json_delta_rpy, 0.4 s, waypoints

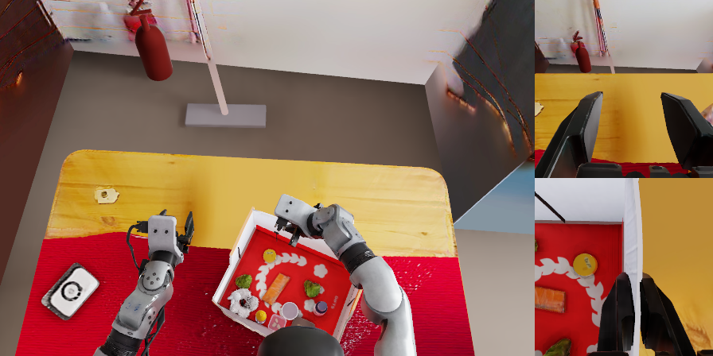R 389 18 92, 19 52 -83, 93 -36 -1, 4. L 364 251 199, 94 -5 -33, -5 -100 0, 48. Camera 40 56 1070, 43 2 -90, 5 -100 1

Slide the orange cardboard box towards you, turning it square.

{"right": {"position": {"x": -9.5, "y": 9.3, "z": 2.0}, "rotation": {"roll": -0.4, "pitch": -0.5, "yaw": 10.9}, "grip": 0.01}, "left": {"position": {"x": 0.0, "y": 0.1, "z": 0.0}, "rotation": {"roll": 0.1, "pitch": 0.0, "yaw": 0.0}}}
